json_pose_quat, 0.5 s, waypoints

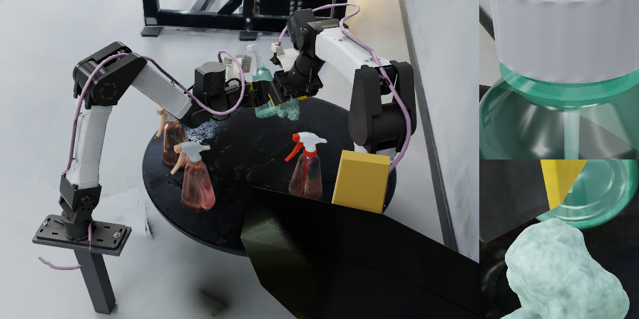R 330 -118 217, 35 31 -88, 60 -80 -4, 43. L 420 -49 190, 74 -66 -9, -57 -70 43, 61. Camera -655 -185 838, 76 14 -64, 18 -98 0
{"right": {"position": [0.330, -0.118, 0.217], "rotation": [0.095, -0.922, -0.301, -0.223], "gripper": 0.043}, "left": {"position": [0.420, -0.049, 0.190], "rotation": [0.375, 0.730, -0.104, 0.563], "gripper": 0.061}}

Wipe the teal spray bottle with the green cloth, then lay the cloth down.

{"right": {"position": [0.349, -0.118, 0.209], "rotation": [0.141, -0.855, -0.409, -0.287], "gripper": 0.038}, "left": {"position": [0.413, -0.037, 0.214], "rotation": [0.394, 0.730, -0.070, 0.554], "gripper": 0.056}}
